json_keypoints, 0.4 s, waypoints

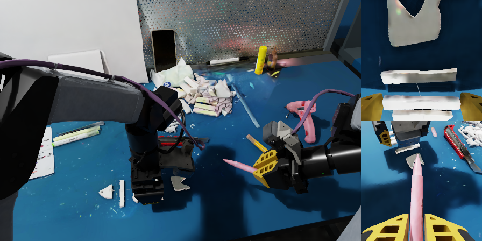R 259 -212 97, 27 80 -53, 94 -33 -1, 10. L 296 14 23, 2 -3 -100, -100 -5 -2, 69. Camera -90 -30 579, 72 -5 -69, -7 -100 0
{"right": {"points": [226.2, -308.3, 160.6, 244.7, -206.9, 97.2, 273.4, -217.0, 96.7]}, "left": {"points": [293.7, 17.3, 142.7, 251.5, 11.4, 22.1, 340.0, 16.1, 23.5]}}

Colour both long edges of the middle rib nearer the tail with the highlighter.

{"right": {"points": [227.3, -308.5, 161.1, 249.9, -208.8, 97.5, 268.8, -215.2, 97.2]}, "left": {"points": [292.8, 18.6, 139.5, 251.7, 16.2, 19.2, 335.5, 20.6, 19.8]}}
